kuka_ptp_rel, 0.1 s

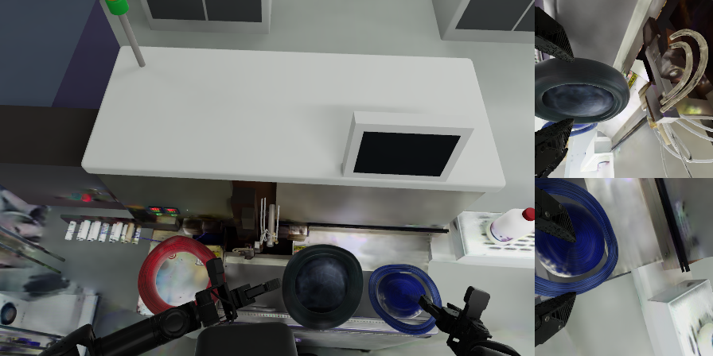R joints -58 -101 120 -105 -105 -13 -5, 267 -570 126, 57 -9 -82, -33 -93 -13, 72. L joints -21 47 -68 -117 110 2 24, 323 -64 165, 37 -74 -56, 5 -59 80, 80. Camera 75 -40 1342, 47 -1 -88, -2 -100 -1

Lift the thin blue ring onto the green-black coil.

R: PTP_REL {A1 0.06, A2 0.14, A3 0.16, A4 0.67, A5 -0.16, A6 -0.10, A7 0.62}
R: GRIP(71.9)
L: PTP_REL {A1 -0.07, A2 -0.40, A3 -0.09, A4 0.27, A5 -0.09, A6 -0.02, A7 0.12}
L: GRIP(79.9)
